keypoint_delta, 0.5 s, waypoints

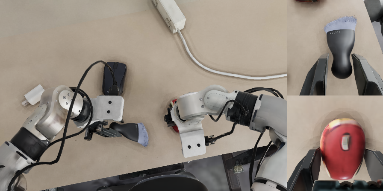R 88 918 188, -3 99 13, -98 0 -20, 52. L -56 878 156, 63 76 -16, -11 -12 -99, 29. Camera 934, 0 97 25, 100 0 0

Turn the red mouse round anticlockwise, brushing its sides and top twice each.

R507497505458500521513501463 L500500500503503529497496472
